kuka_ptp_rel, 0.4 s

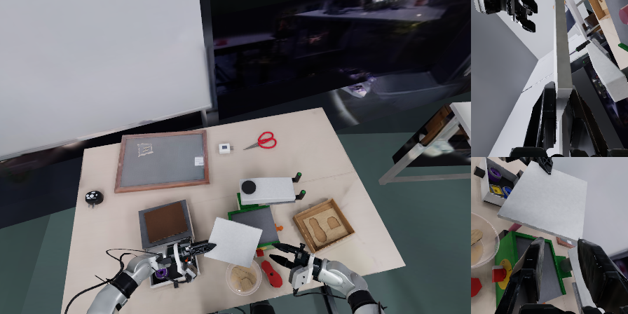R joints -61 -101 88 -9 35 -60 14, 242 -121 223, 37 91 -21, 67 -10 74, 33. L joints -40 85 -53 -15 58 -21 43, 258 64 209, 27 -96 1, 56 15 -82, 8. Camera 73 -4 1067, 50 1 -87, 3 -100 1

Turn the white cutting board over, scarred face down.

R: PTP_REL {A1 3.82, A2 -3.69, A3 -7.22, A4 -10.76, A5 -34.37, A6 18.08, A7 -30.34}
R: GRIP(33.8)
L: PTP_REL {A1 5.31, A2 -0.25, A3 -1.21, A4 -8.07, A5 -12.76, A6 8.27, A7 -10.31}
L: GRIP(0.0)
